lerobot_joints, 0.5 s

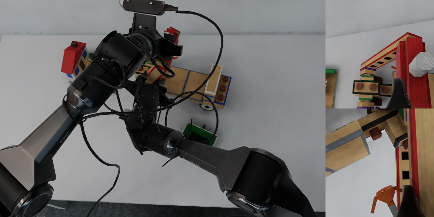R joints 60 125 -96 -73 55 -47, 408 74 156, 89 -1 -46, 25 85 46, 31. L joints -39 101 -104 19 55 -30, 421 43 304, 67 -21 -71, -26 -96 3, 48. Camera 1 -6 849, 41 6 -91, 1 -100 -6
{"right_j1.pos": 60.3, "right_j2.pos": 124.8, "right_j3.pos": -96.1, "right_j4.pos": -73.2, "right_j5.pos": 54.6, "right_j6.pos": -46.9, "right_grip.pos": 31, "left_j1.pos": -38.6, "left_j2.pos": 100.9, "left_j3.pos": -104.0, "left_j4.pos": 19.2, "left_j5.pos": 55.5, "left_j6.pos": -30.2, "left_grip.pos": 48}

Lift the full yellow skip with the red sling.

{"right_j1.pos": 60.3, "right_j2.pos": 124.8, "right_j3.pos": -96.1, "right_j4.pos": -73.2, "right_j5.pos": 54.6, "right_j6.pos": -46.9, "right_grip.pos": 0, "left_j1.pos": -39.4, "left_j2.pos": 101.8, "left_j3.pos": -102.9, "left_j4.pos": 20.5, "left_j5.pos": 53.8, "left_j6.pos": -29.9, "left_grip.pos": 48}
